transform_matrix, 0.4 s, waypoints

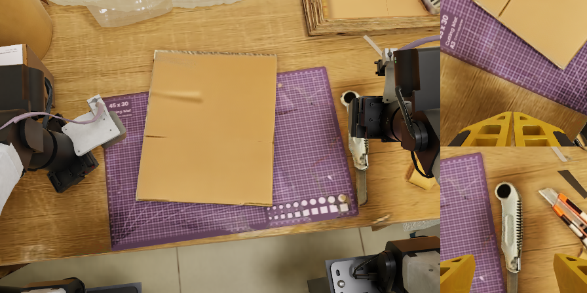R 253 -268 138, 44 -6 -90, -12 -99 0, 61. L 242 215 122, 14 -23 -96, -89 -45 -2, 0. Camera 3 5 868, 30 -1 -95, -11 -99 -3
right matrix: 0.892 -0.121 0.436 0.253 -0.107 -0.993 -0.056 -0.268 0.439 0.003 -0.898 0.138; gripper: 0.061
left matrix: 0.429 -0.892 0.141 0.242 -0.861 -0.451 -0.233 0.215 0.271 -0.022 -0.962 0.122; gripper: 0.000

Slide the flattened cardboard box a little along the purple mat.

right matrix: 0.880 -0.170 0.444 0.251 -0.151 -0.985 -0.078 -0.264 0.450 0.002 -0.893 0.112; gripper: 0.060
left matrix: 0.192 -0.979 0.065 0.239 -0.943 -0.202 -0.264 0.193 0.272 -0.010 -0.962 0.080
